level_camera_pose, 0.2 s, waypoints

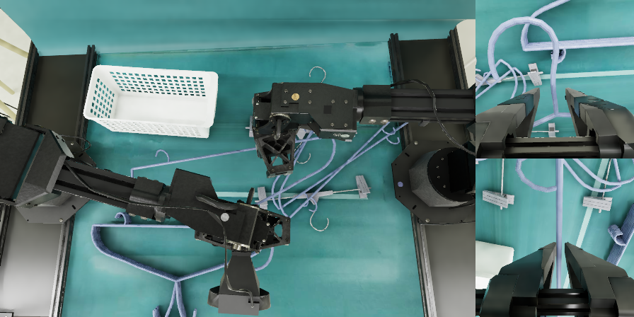R 55 613 187, 0 100 0, 17 0 -99, 3. L 3 603 23, 0 100 1, -100 0 6, 23. Camera 799, -1 97 26, 100 1 0
R514653297500600500517500401003 L501651256500600501400500506023

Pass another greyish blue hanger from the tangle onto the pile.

R514653297500600500516500401000 L500652256499600501400499505024
